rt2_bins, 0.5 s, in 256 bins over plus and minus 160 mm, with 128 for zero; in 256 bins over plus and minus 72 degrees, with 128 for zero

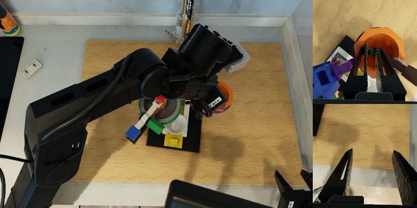R 306 -195 177, 71 22 -67, 30 -95 1, 48. L 454 -2 195, 45 -46 -77, -71 -70 1, 8. Camera 194 62 706, 34 10 -93, 27 -96 0

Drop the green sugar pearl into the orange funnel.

0 128 128 128 128 128 128 122 128 128 128 128 128 127 193
